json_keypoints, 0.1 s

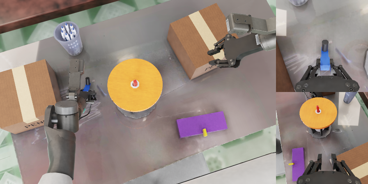R 359 -247 275, 19 69 -70, 96 -27 0, 22. L 459 127 29, 49 -20 -85, -37 -93 1, 20. Camera 117 51 1045, 27 -9 -96, -32 -95 0
{"right": {"points": [336.1, -329.7, 358.9, 338.6, -241.7, 274.6, 379.5, -253.1, 274.6]}, "left": {"points": [400.1, 150.8, 131.2, 451.3, 108.4, 29.3, 465.9, 145.4, 29.0]}}

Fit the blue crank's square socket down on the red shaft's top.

{"right": {"points": [336.1, -329.6, 358.8, 338.0, -241.5, 274.6, 380.0, -253.1, 274.6]}, "left": {"points": [403.5, 154.3, 173.0, 459.1, 112.8, 74.5, 467.6, 130.9, 73.8]}}
